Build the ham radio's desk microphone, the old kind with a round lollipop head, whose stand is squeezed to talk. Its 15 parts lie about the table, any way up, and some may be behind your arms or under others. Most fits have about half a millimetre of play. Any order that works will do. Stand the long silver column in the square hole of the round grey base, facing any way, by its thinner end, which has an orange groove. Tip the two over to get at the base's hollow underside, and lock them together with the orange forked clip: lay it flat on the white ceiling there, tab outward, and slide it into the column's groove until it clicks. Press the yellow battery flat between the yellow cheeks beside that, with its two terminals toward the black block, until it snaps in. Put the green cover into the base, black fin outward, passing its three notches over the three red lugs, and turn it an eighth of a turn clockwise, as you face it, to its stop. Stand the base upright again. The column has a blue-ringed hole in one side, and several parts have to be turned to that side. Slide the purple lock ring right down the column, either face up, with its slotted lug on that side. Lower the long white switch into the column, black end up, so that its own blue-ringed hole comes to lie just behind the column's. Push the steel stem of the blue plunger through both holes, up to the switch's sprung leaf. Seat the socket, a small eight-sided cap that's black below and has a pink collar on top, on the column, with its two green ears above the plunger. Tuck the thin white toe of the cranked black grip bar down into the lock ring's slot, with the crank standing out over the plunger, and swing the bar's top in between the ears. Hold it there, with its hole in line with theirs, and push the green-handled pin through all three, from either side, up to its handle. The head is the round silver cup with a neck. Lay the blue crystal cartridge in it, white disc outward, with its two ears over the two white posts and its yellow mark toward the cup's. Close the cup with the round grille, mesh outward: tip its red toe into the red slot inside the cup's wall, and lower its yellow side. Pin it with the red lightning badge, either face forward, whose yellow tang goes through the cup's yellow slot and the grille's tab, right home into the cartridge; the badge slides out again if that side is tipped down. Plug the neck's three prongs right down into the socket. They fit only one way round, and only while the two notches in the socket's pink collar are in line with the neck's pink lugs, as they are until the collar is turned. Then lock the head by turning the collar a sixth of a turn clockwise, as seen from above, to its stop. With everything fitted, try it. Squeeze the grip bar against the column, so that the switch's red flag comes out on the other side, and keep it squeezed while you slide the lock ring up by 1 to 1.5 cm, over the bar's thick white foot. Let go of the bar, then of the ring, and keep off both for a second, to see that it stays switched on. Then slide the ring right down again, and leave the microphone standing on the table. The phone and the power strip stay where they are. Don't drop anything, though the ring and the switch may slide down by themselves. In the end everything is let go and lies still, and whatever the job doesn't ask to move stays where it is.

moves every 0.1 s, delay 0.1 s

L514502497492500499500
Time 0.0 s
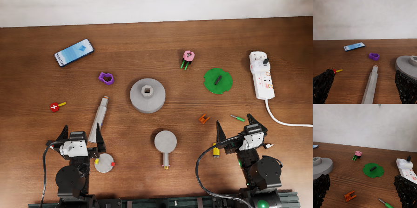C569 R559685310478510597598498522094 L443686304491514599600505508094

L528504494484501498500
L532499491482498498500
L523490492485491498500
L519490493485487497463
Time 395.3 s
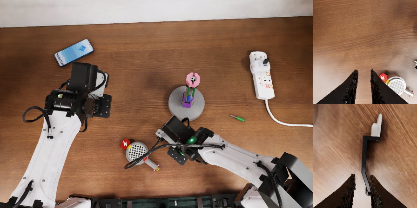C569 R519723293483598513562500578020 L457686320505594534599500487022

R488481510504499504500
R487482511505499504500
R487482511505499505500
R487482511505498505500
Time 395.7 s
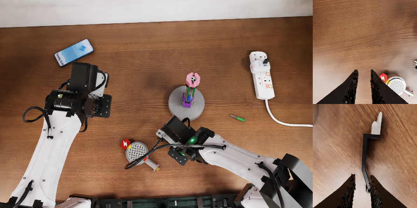C569 R519723292484598512562501578020 L457686320505594534599500487022

R487482511505498505500
R489485509504499504500
R494492504
R498497501
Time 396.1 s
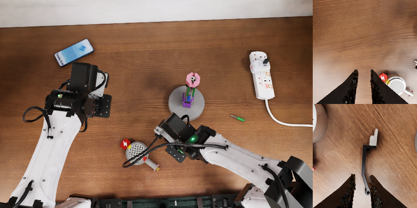C569 R516719295480597516562500579020 L457686320505594534599500487022

hold
hold
R513498496500500499500 L505504496499505501500
R528496493499500498500 L510508493498510502500
R540497490498500498500 L514512489497515503500
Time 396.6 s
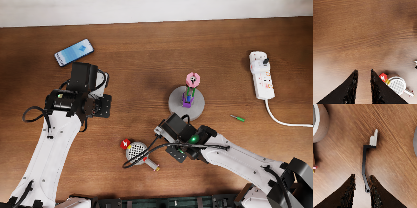C569 R517717294479596516561500579020 L457686320505594534599500487022

R537504489497500497500 L513513488496514502500
R537502490497500497500 L515517486495515503500
R539497492497499498500 L517519484495517503500
R540494493 L519520483494519503500
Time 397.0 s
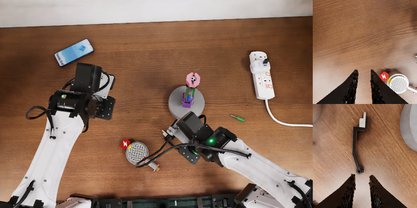C569 R528713293480597516562499579020 L460687320506594533597503475022

R537490499499498500500 L518519483495519503500
R535488502500497500500 L518517485495519503500
R534484506501497500500 L519517484495519503500
R520487506501496501500 L514514486496515502500
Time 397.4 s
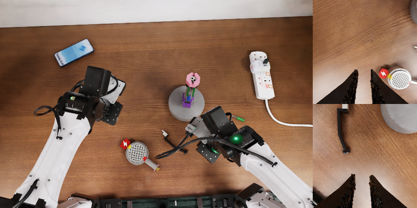C569 R541708293481597516564499577020 L464689318508595531591506459022

R521488510501496501500 L514515486496515502500
R528491510498497500500 L516516485496517502500
R533491511497497500500 L518516484495518503500
R531489516498496501500 L518517484495519503500
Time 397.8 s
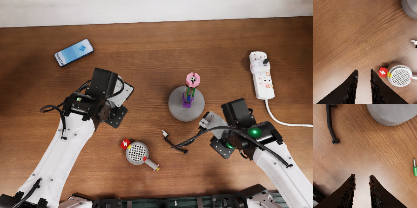C569 R550703297481597517564499577020 L468691316510595529584508447022

R530489520499495501500 L518517484495519503500
R529489521499495501500 L518517483495519503500
R527489524499495501500 L518517483495520503516
R526489526499495501500 L518518483495520503516
